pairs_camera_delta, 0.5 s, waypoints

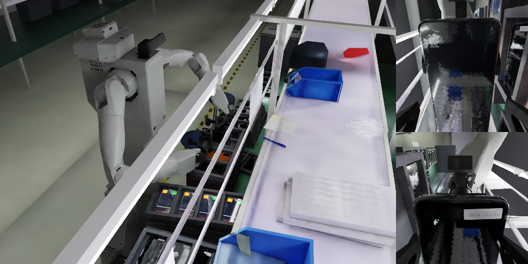R 69 21 1972, 35 -52 78, 1 -83 -56, 78. L 113 4 1998, -35 54 -77, -1 82 57, 89. Camera 1603, 0 -83 -56

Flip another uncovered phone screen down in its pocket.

R: position x=+0 y=+0 z=+0 grip=-14 | L: position x=-14 y=+15 z=-23 rotation rx=-0.4 ry=-0.3 rz=+0.6 grip=+1
